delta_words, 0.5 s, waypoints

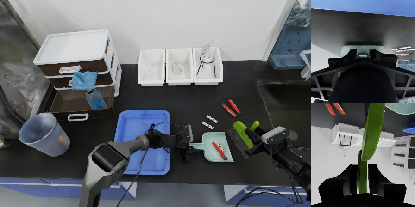R 307 666 336, -39 31 87, -90 6 -43, 16. L 113 813 338, 83 55 4, -6 1 100, 26. Camera 852, -7 81 59, 100 9 0

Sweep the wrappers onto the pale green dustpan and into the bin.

R right 17 up 28 away 13 tipaway 1 ccw 1 tipright 2 close 6 L left 21 up 33 near 4 tipaway 1 ccw 4 tipright 5 close 26
